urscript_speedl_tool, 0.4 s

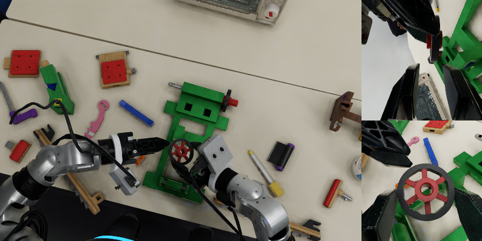R 7 710 119, -71 45 54, 69 30 66, 55. L -38 691 135, 91 38 19, -39 92 3, 25. Camera 808, 0 97 26, 100 0 0

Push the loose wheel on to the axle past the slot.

speedl(in_tool([0.000, 0.000, 0.000, 0.00, 0.00, 0.00]), a=5) # right
rq_move(211) # right
speedl(in_tool([0.000, -0.001, 0.033, 0.00, 0.00, 0.00]), a=5) # left
rq_move(178) # left
